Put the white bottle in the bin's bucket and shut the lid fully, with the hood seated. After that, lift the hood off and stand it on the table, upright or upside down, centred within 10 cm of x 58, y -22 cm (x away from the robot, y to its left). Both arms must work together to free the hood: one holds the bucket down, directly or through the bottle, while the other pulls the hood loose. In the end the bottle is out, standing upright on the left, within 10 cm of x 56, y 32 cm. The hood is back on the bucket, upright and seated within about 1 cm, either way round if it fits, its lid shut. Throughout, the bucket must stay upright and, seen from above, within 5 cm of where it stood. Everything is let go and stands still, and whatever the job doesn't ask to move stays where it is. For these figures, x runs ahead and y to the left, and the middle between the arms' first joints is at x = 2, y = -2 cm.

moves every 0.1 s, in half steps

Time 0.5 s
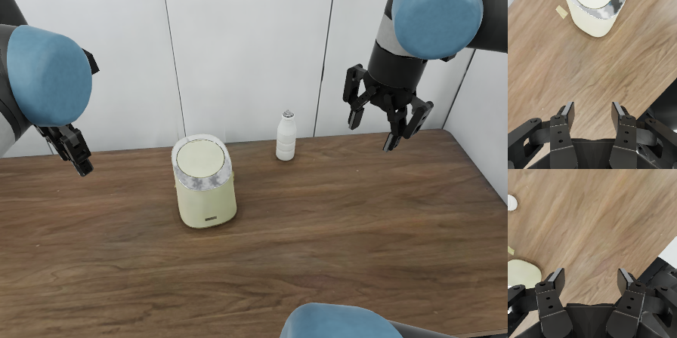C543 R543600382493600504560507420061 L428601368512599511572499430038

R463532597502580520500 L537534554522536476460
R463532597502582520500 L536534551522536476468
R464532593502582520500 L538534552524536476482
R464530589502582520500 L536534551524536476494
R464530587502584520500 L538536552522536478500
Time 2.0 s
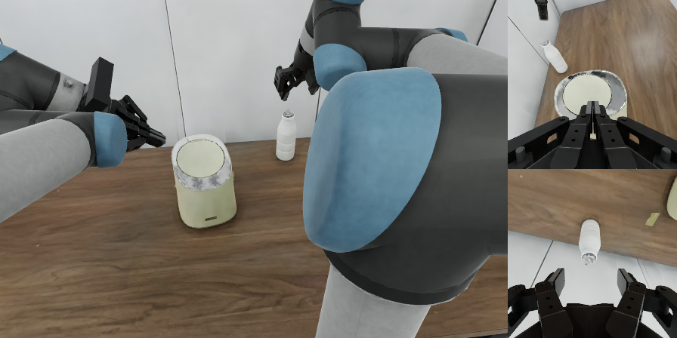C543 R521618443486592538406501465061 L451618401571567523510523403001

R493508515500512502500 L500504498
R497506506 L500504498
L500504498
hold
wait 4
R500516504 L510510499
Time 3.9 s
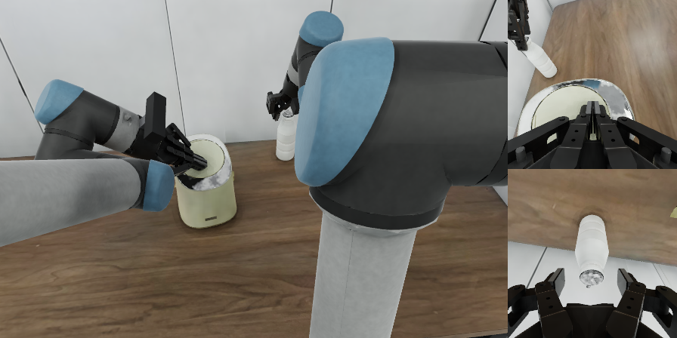C543 R519641454488591539404500472061 L469636403571567523509523403001

R498510502 L502512502
L502506502
L500506502
L500506500
L500506500
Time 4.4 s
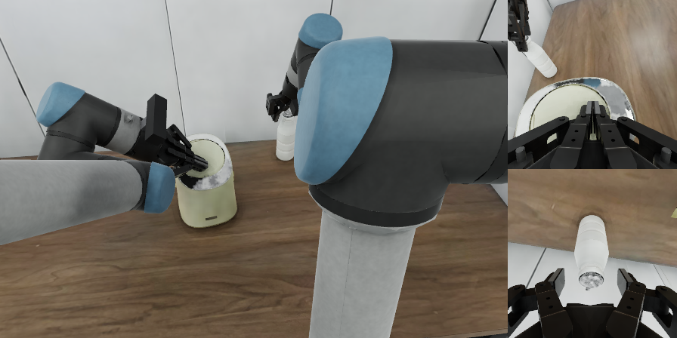C543 R518642454488591539404500472061 L470636403571567523509524403001

L500506500
L500506500
L500506500
L498506500
L498506500
L500506500
R500500498500500500460 L496494496
R500500498500500500460 L493484491
R500500500500500500460 L472470479
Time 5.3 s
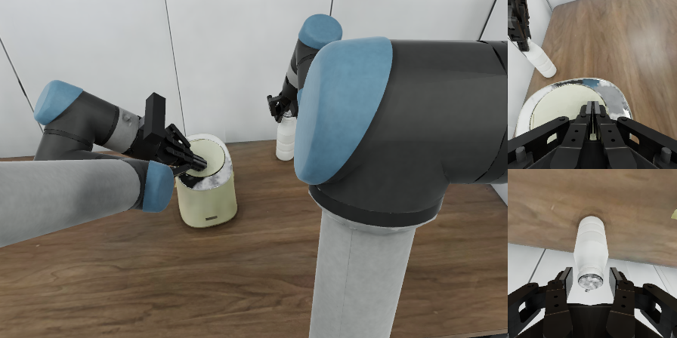C543 R518642454488591539404500472043 L469635403571567523509523403001

R500498500500500500460 L456462470
R500498500500500500472 L431452468
R500498500500500500472 L418448471
R498486498500500500472 L414444498
R496474496 L424440523
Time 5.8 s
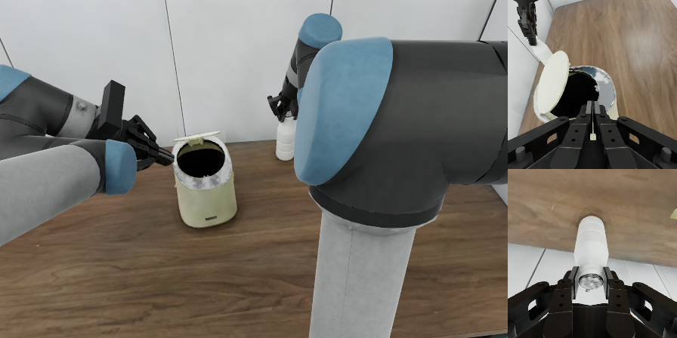C543 R518641454488591539404500472028 L453625398571567522509522403001

R493438489 L431440548
R489410483 L433442552
R479382464 L437448551
R472376449504500500490 L442452547
R462384426508500501490 L459464534
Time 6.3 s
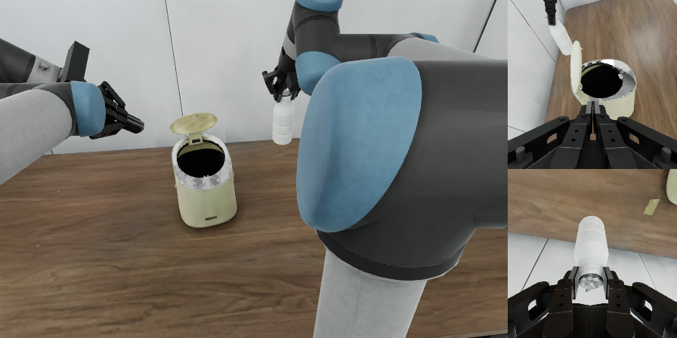C543 R514620446488591539404500472028 L439613408571567522509523403001

R457396414510500503490 L472474526
R449418395510500503490 L489488511
R446432387510500503490 L493492505
R440446382512500503490 L500496502
R438448382512500503490 L500496502
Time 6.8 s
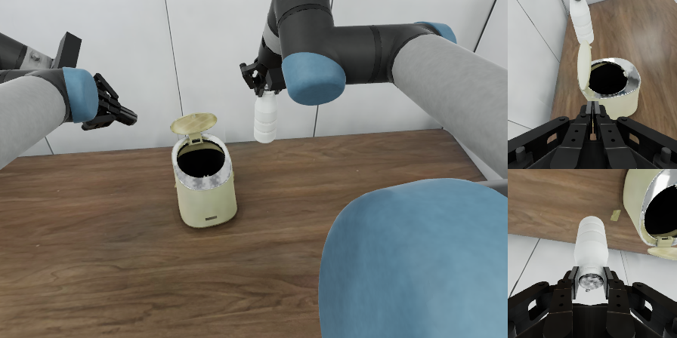C543 R502603422486587547404500472028 L436611410571567522509523403001

R429460397510500503490 L500496502
R420470411508500503490 L498496502
R407488436506500503490 L500496502
R402494447506500503490
R407502464
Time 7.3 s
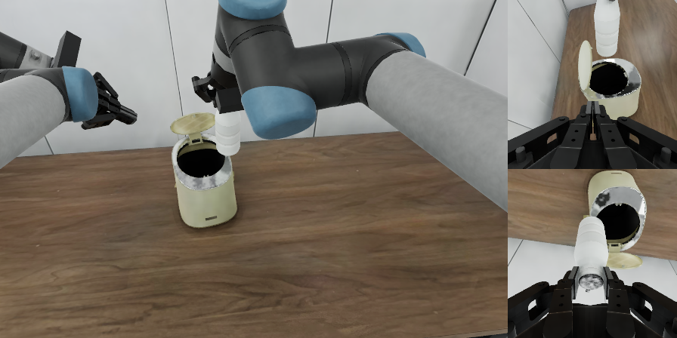C543 R482599404485584552404500472028 L436611410571567523510523403001

R414502470504500502490
R439502483
R459500490
R482498498
R492498501
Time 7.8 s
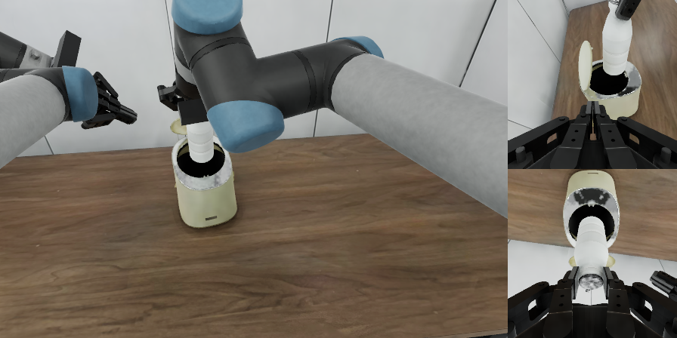C543 R471599401484584553404499472028 L436611410571567523510523403001

R498496502
hold
hold
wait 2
R500516502
R500530504502498500490
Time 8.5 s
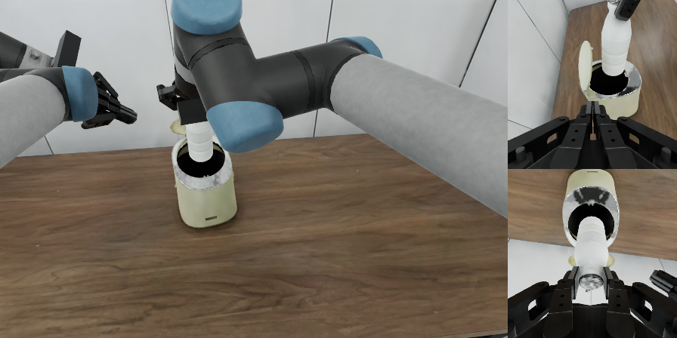C543 R471599401484583553404499472028 L436611410571567523510523403001

R499564510
R499588516498496498490
R496608526492498497490
R493608532488498497490
R491600535486500497490
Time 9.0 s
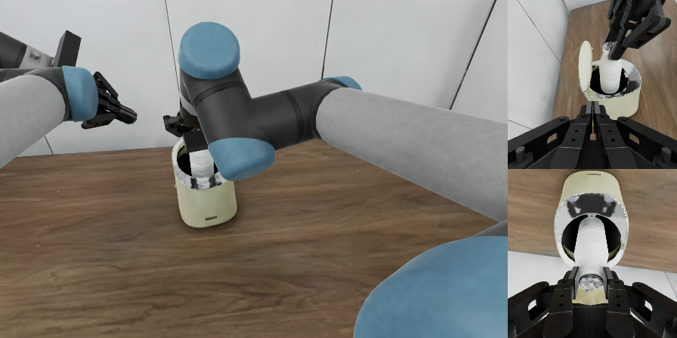C543 R470618406484585551405500470028 L436611410571567523510523403001

R491594533484500495490
R489584533484500495490
R489580533484500495490
R492564527488500497490
R496552520490500497490
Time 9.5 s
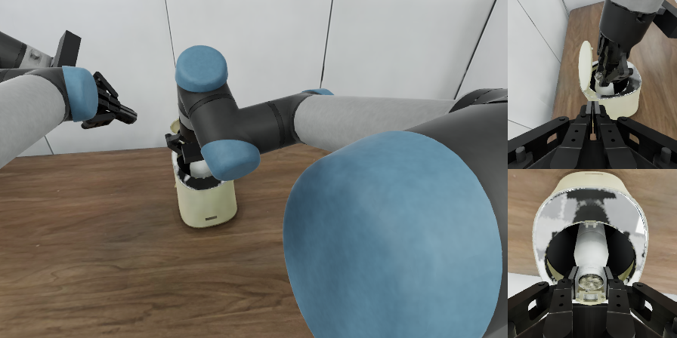C543 R467637413487590541405500470028 L436611410571567523510523403001

R499532510
R500522504
R500512500
R502510498
R502508498
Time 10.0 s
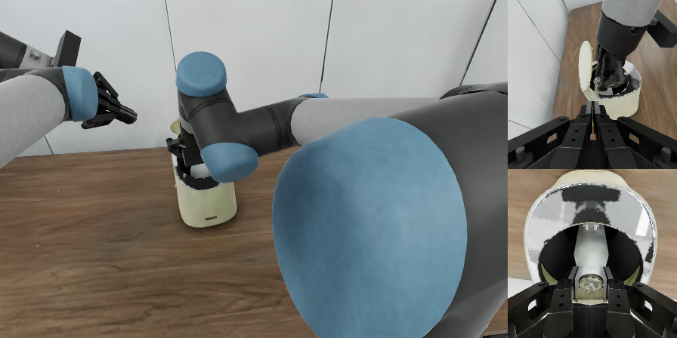C543 R467641415488591539405500470028 L436611410571567523510523403001

R502506498
R502506498
R502504498
R502504498
R500504498
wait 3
R500502498500500500516
R500502498500500500516
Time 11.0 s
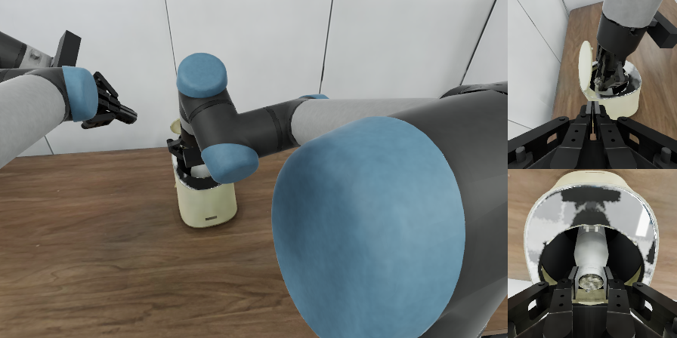C543 R467641415487591539405500470031 L436611410571567523510523403001

R500502498500500500516
R500502498500500500509
R503486492
R503470488
R510438477
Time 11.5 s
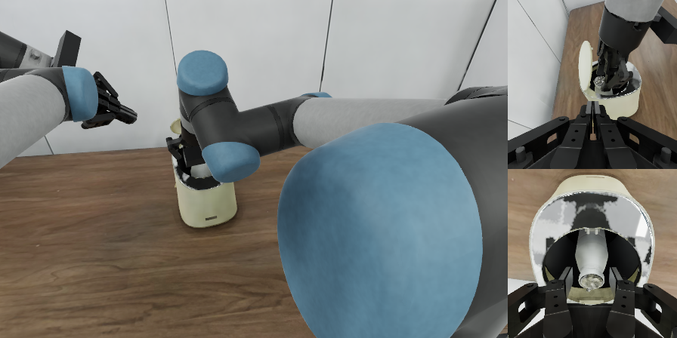C543 R468640414488591539405500470043 L436611410571567523510523403001

R515416469
R544420480500500498486 L512498505
R566440498500498496486 L523496512
R603464521501498494488 L550490529
R620474531501496494500 L567488540
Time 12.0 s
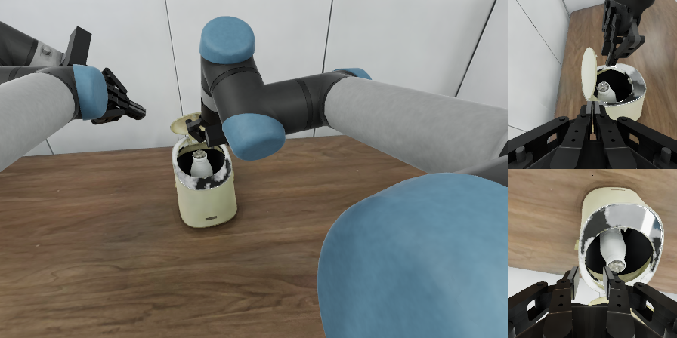C543 R482626412490592538405502469030 L442610414571567523509523403001

R622484533499498494500 L582486545
R610486530499498494500 L585488542
R576490521 L582496527
R551492513500498496500 L577506513
R520494504 L569518490
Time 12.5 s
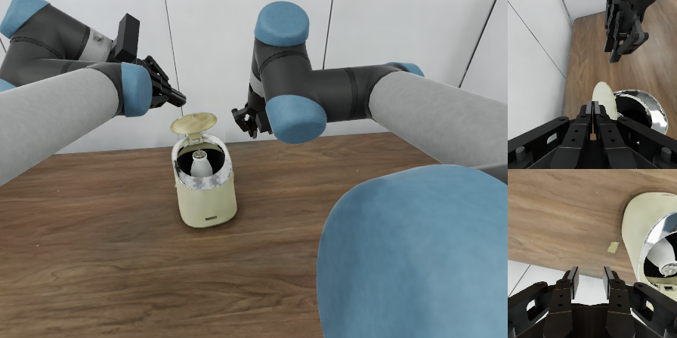C543 R501625417493593537406506468030 L461608420571567523509523403001

R510496501 L562526475
R502496500 L542540454
R502496500 L527548440
R500496500 L512560437
R500496500 L507566442
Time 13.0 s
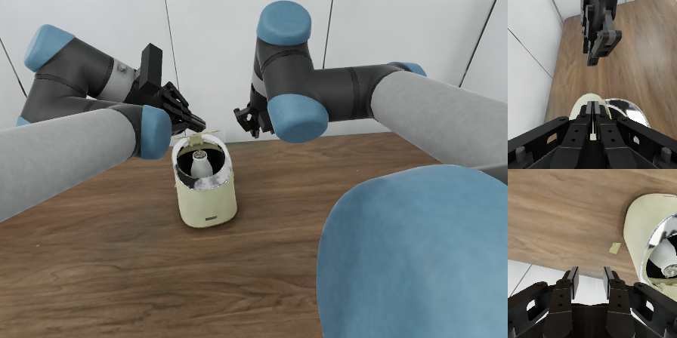C543 R502624417493593537406506467030 L469618410571567523509523403001

L504576458
L503580468
L500572478
L498562482
L497544490
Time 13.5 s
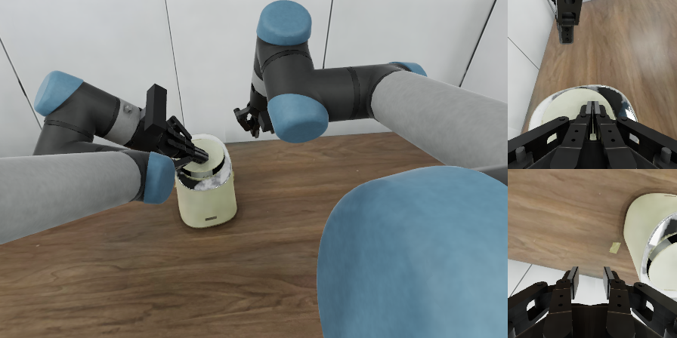C543 R502624417493593537406506467030 L470632404571566523509524403001

L499534494
L498522498
L498518498
L496514498
L496512498
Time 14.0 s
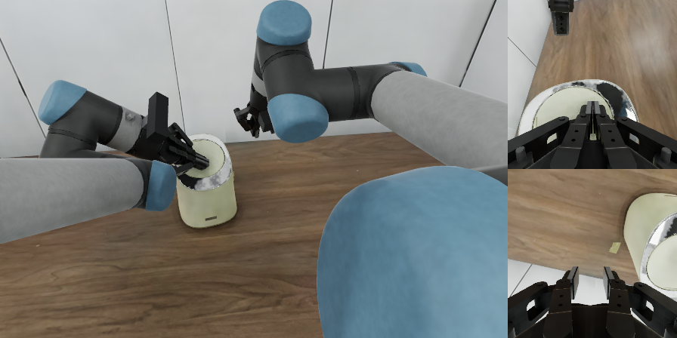C543 R502624417493593537406506467030 L470636404571567523509524403001

L496510498
L496508498
L496508498
L496508498
L496506498
L496506498
L496506498
L496506498
L499496494
L499484492
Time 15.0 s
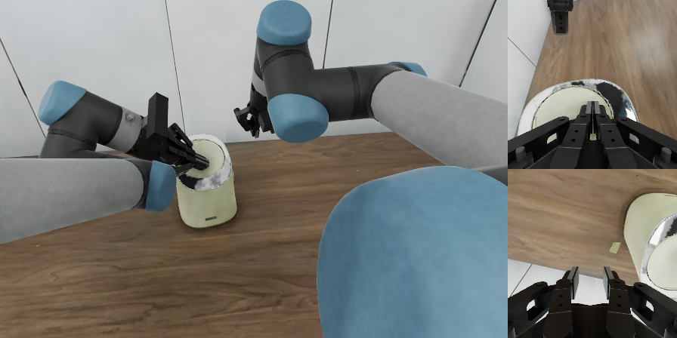C543 R502624417493593537406506467030 L470635404571567523509523403001

L499476492
L499474494
L500482496
L500490498
hold
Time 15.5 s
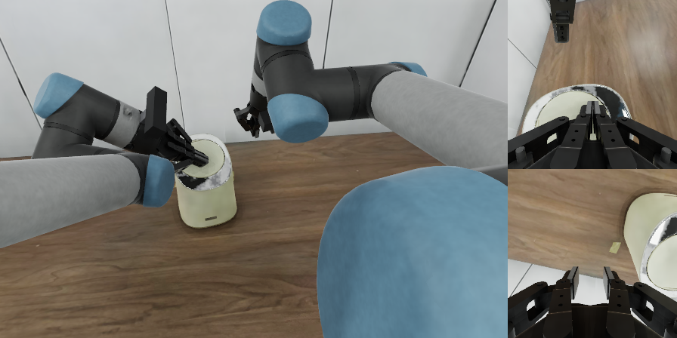C543 R502624417493593537406506467030 L470632403571567523509523403001

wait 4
L500508502
L498520502
L498526504
L498524502
L498520502
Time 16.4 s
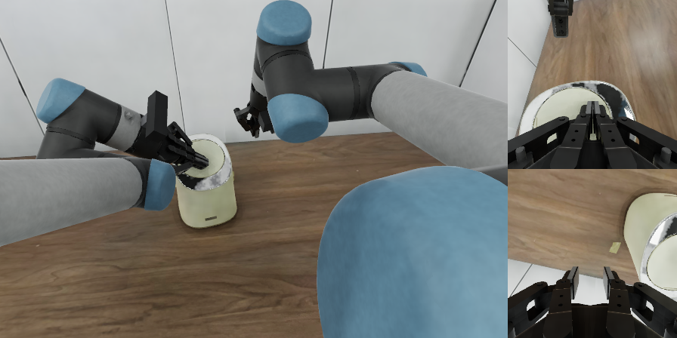C543 R502624417493593537406506467030 L470635404571567523509524403001

L498516500
L498514500
L498512500
L498510498
L498510498
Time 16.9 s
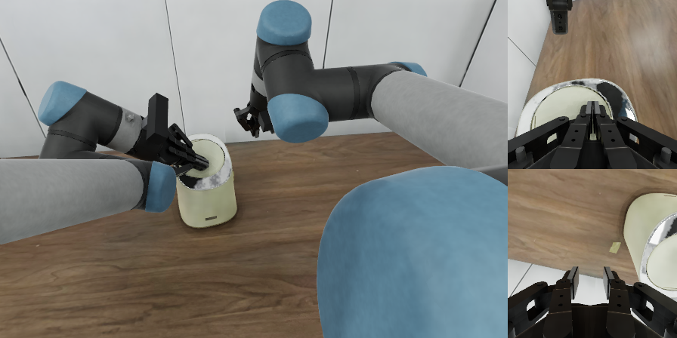C543 R502624417493593537406506467030 L470636404571567523509524403001

L495496491
L489484487
L468470473
L449464463
L429456468
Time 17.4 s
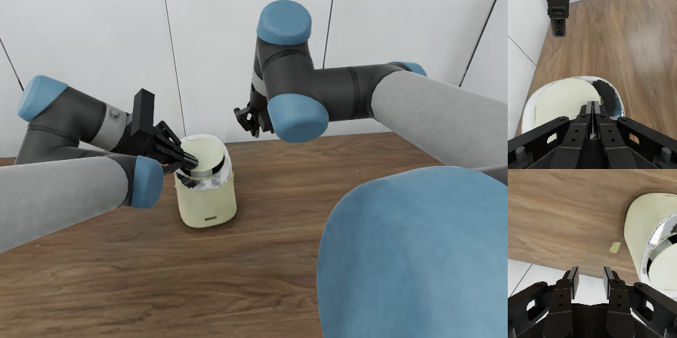C543 R502624417493593537406506467030 L464631399571567523509523403001

L420454477
L425460511
L437464537
L458476544
L473484532
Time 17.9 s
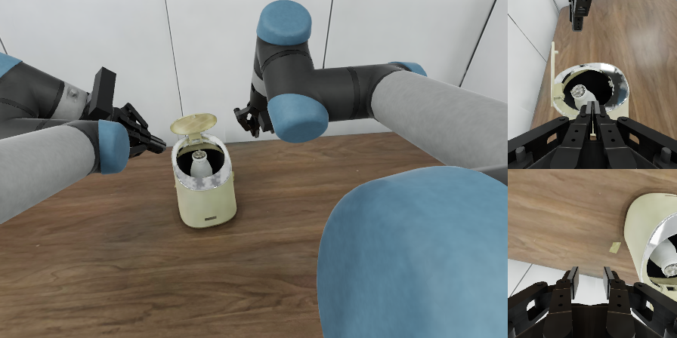C543 R502624417493593537406506467030 L450623402571567523509523403001

L489494515
L495496508
hold
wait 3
R486502495
R473504492
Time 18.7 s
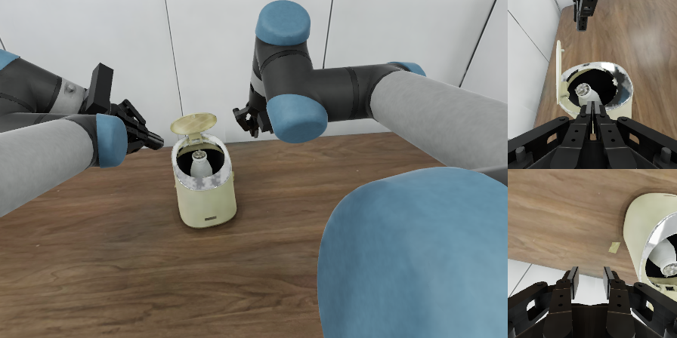C543 R500624417493593537406506467030 L449622404571567523509523403001

R439512481
R416518472
R410526474
R421532481
R452548500 L510506503496488498499
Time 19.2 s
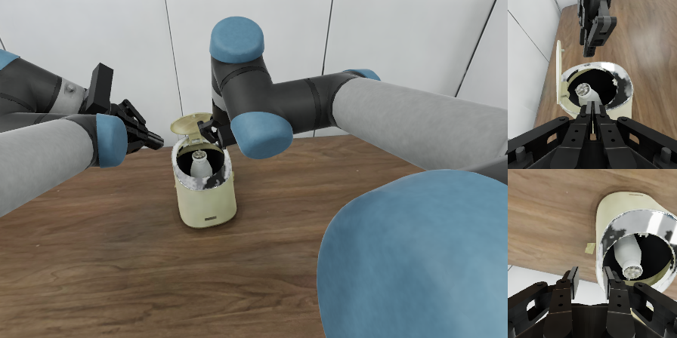C543 R484629412493593537406506467030 L449622404571567523510523403001

R473560512 L522512506494478495499
R492556519 L539524512489460491499
R497548514 L547530514487452487499
R499536510 L553536515485446485499
R501534506 L553536515487446487499
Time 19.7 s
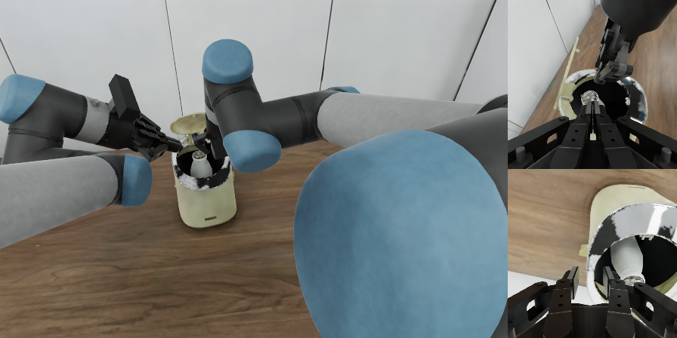C543 R481638415493592538406506467030 L458627408565564541544513411001

R502520502 L545534518501452494499
R502512498 L536530521512458501499
R502508496498502500470 L524526522523468508499
R502506498498502500470 L518522520527474512499
R502506498498502500473 L511522517521484510499
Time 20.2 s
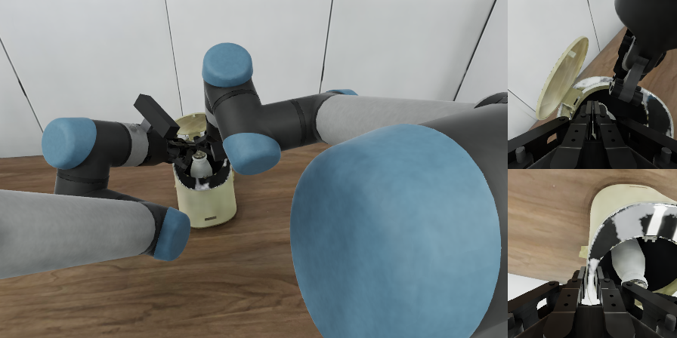C543 R481639416493593537405506468011 L464632413548557566566525430001

R500506498500500500488 L509520513511490507499
R500504498500500500490 L507520509
R500504498500500500490 L506518503
R502504498498500500490 L502514500
R502504498 L502510498
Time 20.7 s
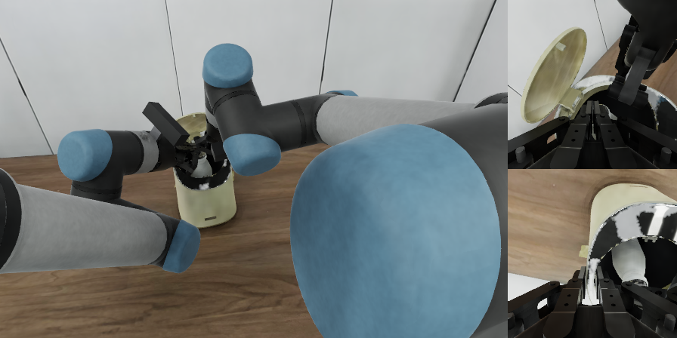C543 R481639416493592538405506468011 L465636415545556569568529432001

R500504498 L502506498
R500504498 L500504498
R500504498 L500504496
R500504498 L500504496
R500504498 L500504496
R500504498 L500504498
R500504498 L500504498
R500504498 L500504496
R500500498 L500506496498502502499
R500496498 L500506496498502504499
R500492498 L500504498497502508499
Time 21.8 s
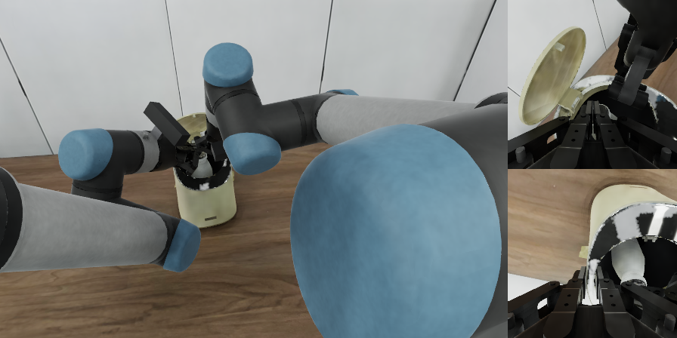C543 R481639416493593537406506468011 L466636416545557569567529432001

R500486498 L500504498495500510499
R500482500 L500504498495500512499
R500478500 L502504496495502514499
R500476502 L502504496495502514499
R500476502 L502504498495502514499
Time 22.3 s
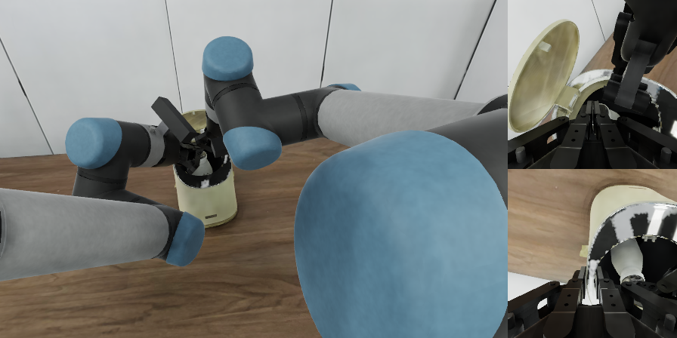C543 R481636415493593537406506468011 L466636416540563566564533430001

R498480502 L500504498495502510499
R498484502 L500504498495502508499
R500488502 L500504496
R500490502 L500504496
R500492502 L499492494
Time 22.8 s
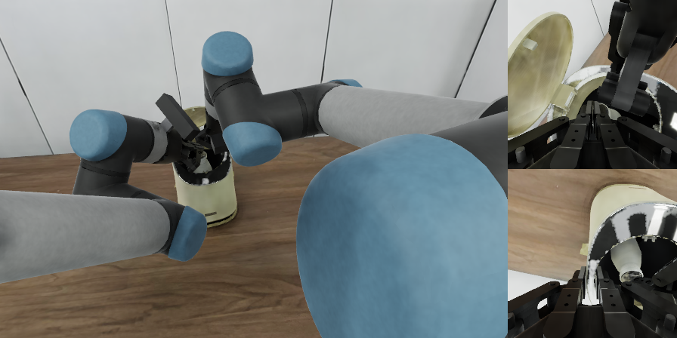C543 R481635415493593537406506468011 L466636416538566565562534429001

R500492502 L495478490
R500492502 L488460477489506489499
R500494502 L483452468478510476499
R500498502 L467446463467518467499
L457448462465522469499
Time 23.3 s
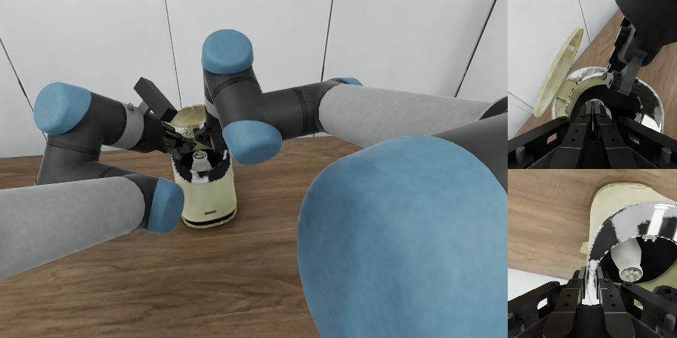C543 R481634415493593537406506468011 L462627410553568551559514420001

R500488500 L424454473473532484540
R500476500 L401460483482536498540
R500444500 L390466492489538507540
R500420500 L400472493489534507540
R500392500 L430482496493524505535
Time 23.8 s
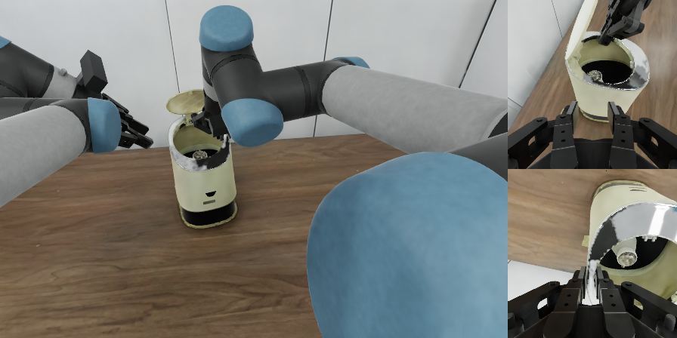C543 R481623415493593537405506468011 L441619406563573524536500407042

R500384500 L454488498496516504524
R500394500 L482496498500508502512
R500412500 L492498499
R500442500
R500460500
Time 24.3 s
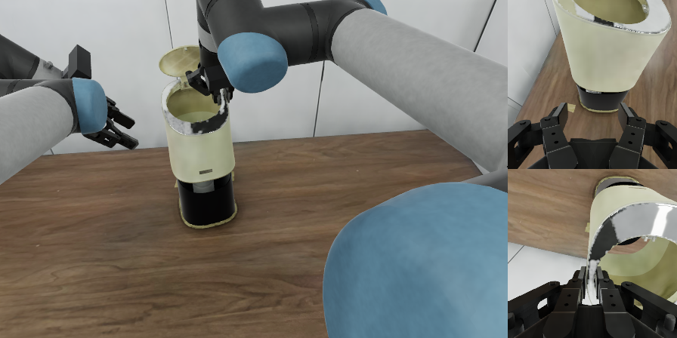C543 R481603415493593537405506468011 L437618406564574520531500405060

R500484500
R500494500
hold
hold
R514500503
R527500508
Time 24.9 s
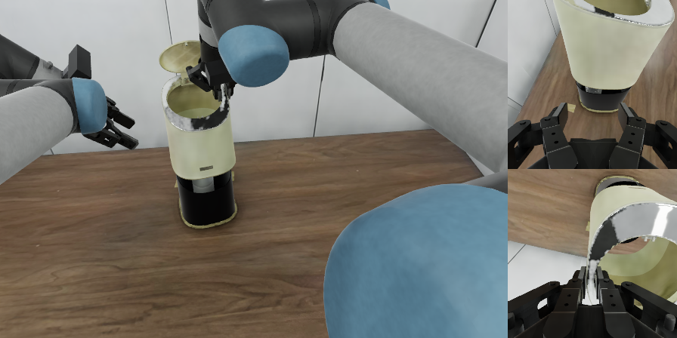C543 R482601416493593537405506468011 L437618406564574520531500405060

R564502520
R590504526
R621504535
R633502538
R643504541
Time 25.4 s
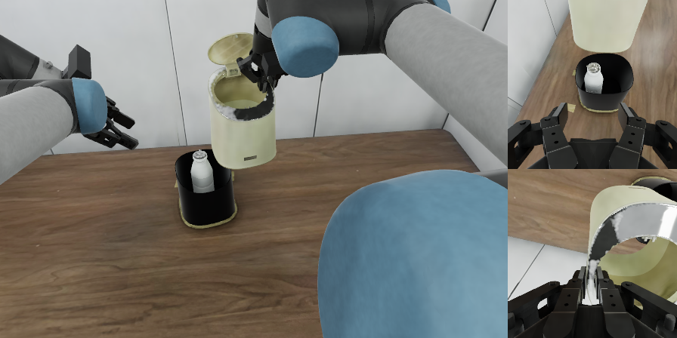C543 R506601423493592538405506468011 L437618406564574520531500405060

R641506539
R635520536
R628532533
R602570527 L510506503
R578598521 L522510506
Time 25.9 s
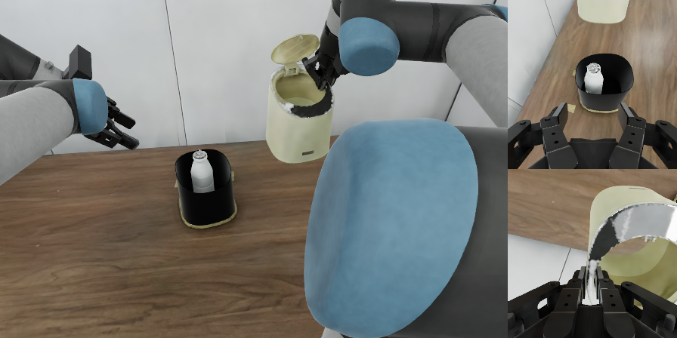C543 R534608431493592538405506468011 L438618406564574521531500405060

R551624515 L539520512
R539626512498502502490 L549526516
R524618506 L555532519
R516604503 L555532517
R506584501 L557534517
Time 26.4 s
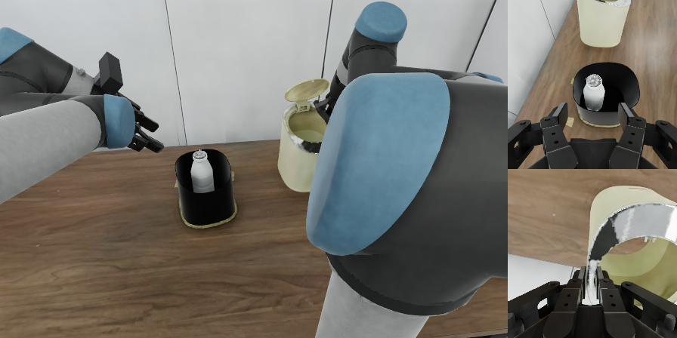C543 R541630434493592538405505469011 L447623410564574521531500405060

R502574498 L557534517
R500552496 L543528514
R500538496 L531520509
R500522498 L516512505
R500518498 L508508503
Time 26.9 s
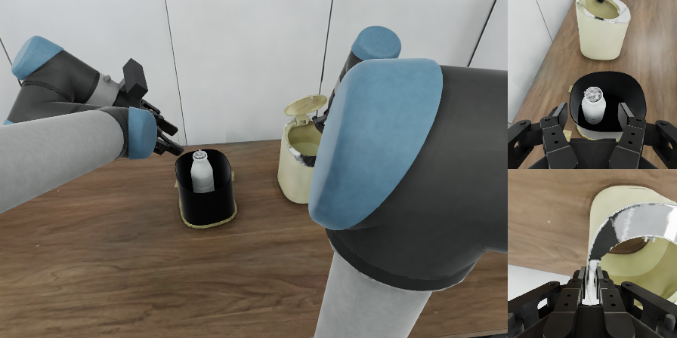C543 R542640434493592538405505469011 L456628412564574521531500405060

R500512498 L500506500
R500510498 L500506500
R498508498 L500504500
R498508498 L502504500
R500506498
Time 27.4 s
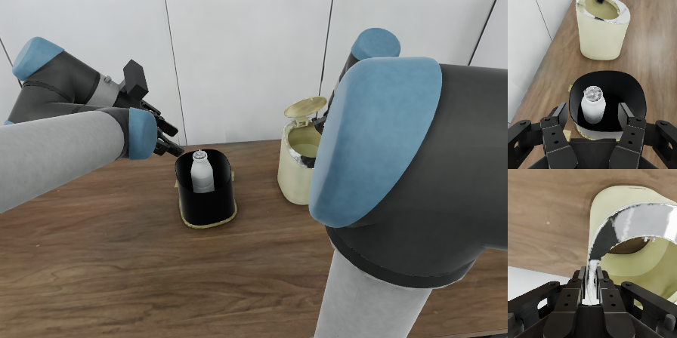C543 R542641434493593537405505469011 L457628412564574520531500405060

R500504498
hold
hold
R500502498498500500519
R500502498498500500519
